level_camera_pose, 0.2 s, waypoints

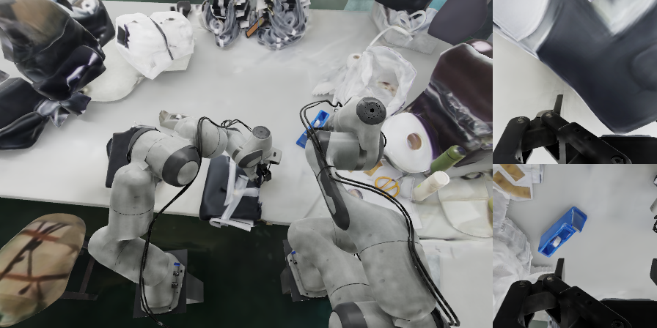R 265 769 554, -3 89 45, -99 2 -11, 88. L 50 1152 602, 2 100 1, -49 0 87, 88. Camera 1159, -2 87 49, 100 2 0
R566692389497589545401502489088 L513788400502600501451500587088

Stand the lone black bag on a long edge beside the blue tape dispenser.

L498786384503600500465501594088
